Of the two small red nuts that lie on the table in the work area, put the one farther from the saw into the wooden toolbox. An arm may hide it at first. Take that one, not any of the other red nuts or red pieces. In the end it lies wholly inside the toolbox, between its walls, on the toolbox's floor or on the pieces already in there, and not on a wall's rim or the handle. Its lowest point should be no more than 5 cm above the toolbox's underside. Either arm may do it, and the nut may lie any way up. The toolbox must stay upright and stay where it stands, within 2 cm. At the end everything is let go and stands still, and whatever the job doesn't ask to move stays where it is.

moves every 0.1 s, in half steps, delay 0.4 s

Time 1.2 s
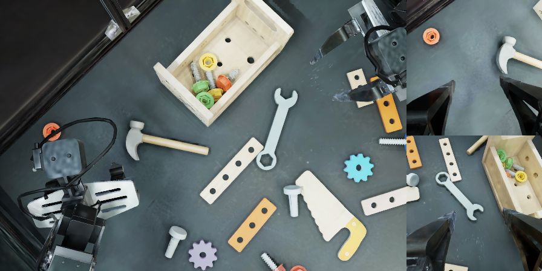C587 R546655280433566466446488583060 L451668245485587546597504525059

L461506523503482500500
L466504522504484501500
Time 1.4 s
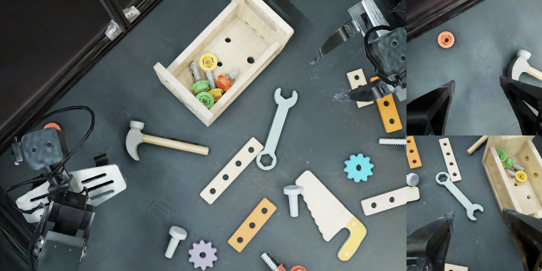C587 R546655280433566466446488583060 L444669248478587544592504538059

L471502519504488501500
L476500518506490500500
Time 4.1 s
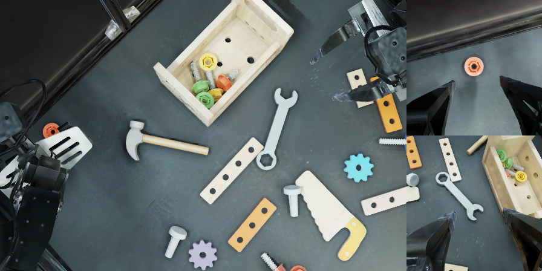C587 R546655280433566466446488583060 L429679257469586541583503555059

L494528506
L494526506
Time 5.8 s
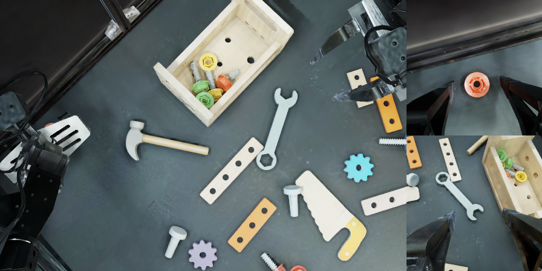C587 R546655280433566466446488583060 L425688261470586540583504556059

L500500500500498500460
L501500499500500500460
L500500500500500500460
L499500499500500500468
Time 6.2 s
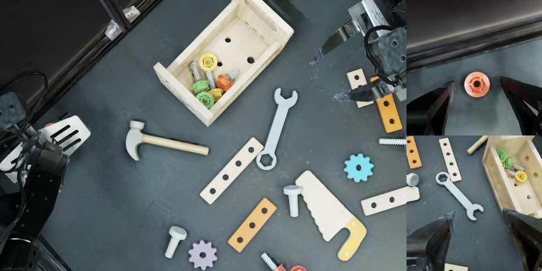C587 R546655280433566466446488583060 L425688261470586540583504556059

L500500500500500500468
L501500501500500500468
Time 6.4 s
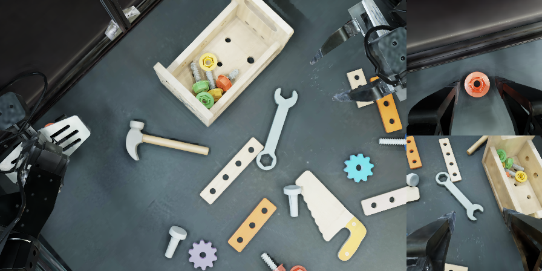C587 R546655280433566466446488583060 L425689261469586540583503556033

hold
hold
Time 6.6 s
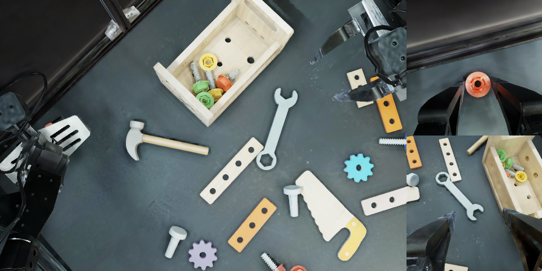C587 R546655280433566466446488583060 L425689261469586540583503556033

L503468500
L504438501
L522398512502498493490
L538374522503496489490
L566374531502496484490
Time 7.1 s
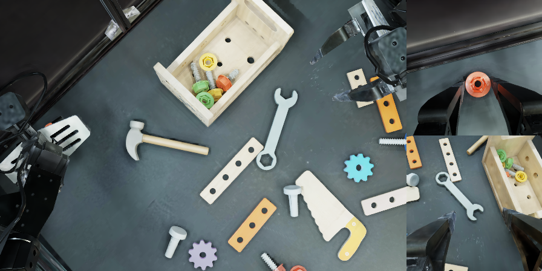C587 R546655280433566466446488583060 L425688261470587539583504556033

L586380537500498483471
L601396541500498483491
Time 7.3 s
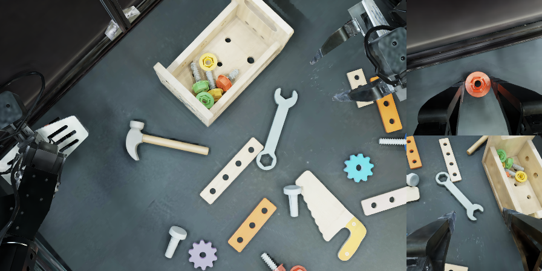C587 R546655280433566466446488583060 L426682261470588537582504557033

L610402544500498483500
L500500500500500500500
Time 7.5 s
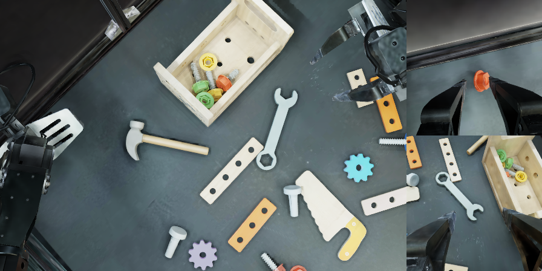C587 R546655280433566466446488583060 L429672263473589536581501559009

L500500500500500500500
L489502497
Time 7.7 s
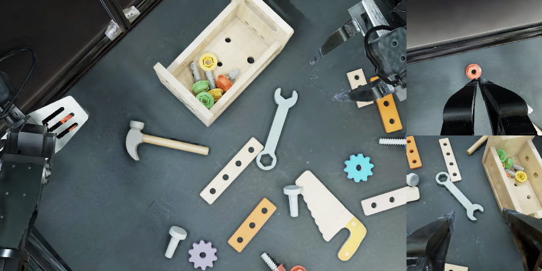C587 R546655280433566466446488583060 L435666265476591535580499559000

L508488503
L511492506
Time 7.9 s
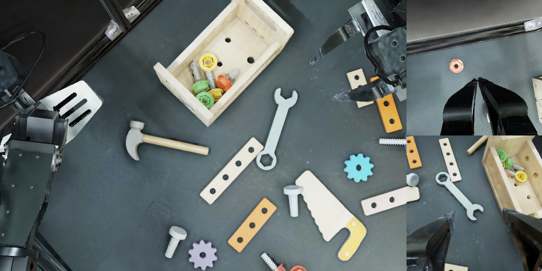C587 R546655280433566466446488583060 L443660268479591535580496560000

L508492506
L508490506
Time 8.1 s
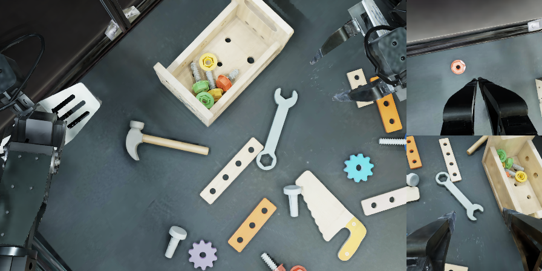C587 R546655280433566466446488583060 L440661267478591534579496561000

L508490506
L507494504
